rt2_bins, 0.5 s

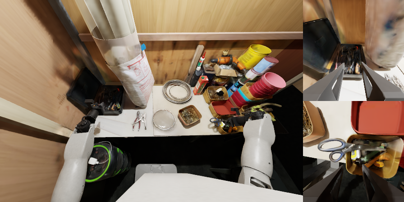R 453 -569 130, 22 14 -97, 14 -98 -11, 50. L 546 444 268, 95 3 -31, 3 -100 0, 44. Base. Head 0 56. Camera 160 59 872, 56 0 -83, 0 -100 0

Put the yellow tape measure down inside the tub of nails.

0 128 114 122 126 130 126 110 128 128 128 128 128 128 129 128 128 128 128 128
